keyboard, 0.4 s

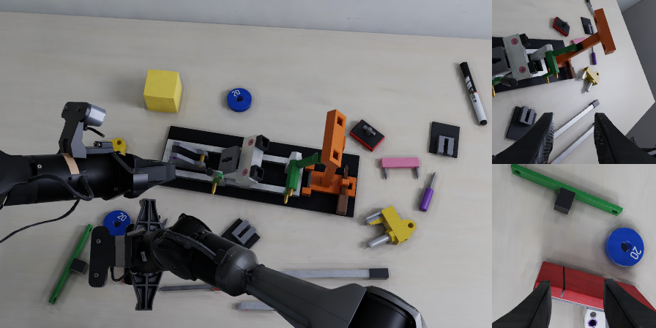R -185 853 216, -48 86 16, 1 -18 98, 38. L -120 671 289, 79 54 30, 61 -68 -40, 31. Camera 951, 0 91 41, 100 0 0

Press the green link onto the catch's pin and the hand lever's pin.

R> a39 f21 s1 k6 e10 j4
